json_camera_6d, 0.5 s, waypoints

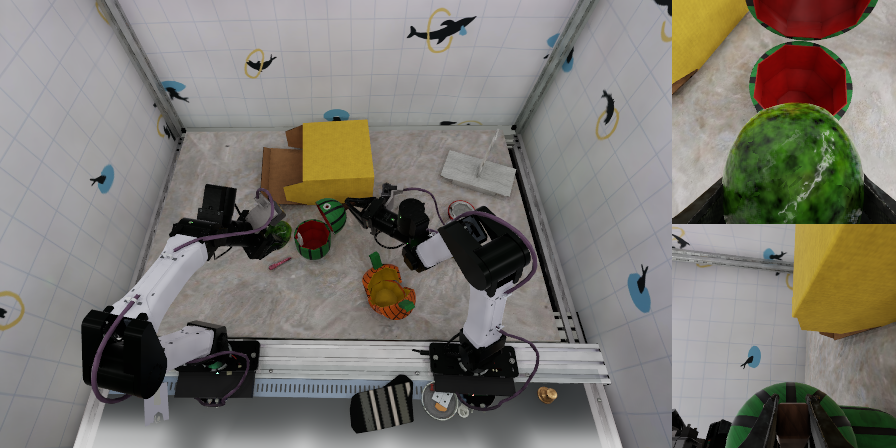R 38 -54 962, -81 -44 38, 16 45 88, 15. L -148 28 908, 61 6 79, 56 68 -48, 54. Camera 946, -3 -50 -87
{"right": {"position": [0.038, -0.054, 0.962], "rotation": [0.559, -0.776, 0.292, 0.163, 0.448, 0.879], "gripper": 0.015}, "left": {"position": [-0.148, 0.028, 0.908], "rotation": [0.565, -0.731, -0.382, 0.557, 0.680, -0.477], "gripper": 0.054}}

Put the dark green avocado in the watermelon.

{"right": {"position": [0.036, -0.052, 0.962], "rotation": [0.548, -0.780, 0.301, 0.163, 0.453, 0.876], "gripper": 0.000}, "left": {"position": [-0.138, 0.020, 0.893], "rotation": [0.556, -0.688, -0.466, 0.514, 0.725, -0.458], "gripper": 0.048}}
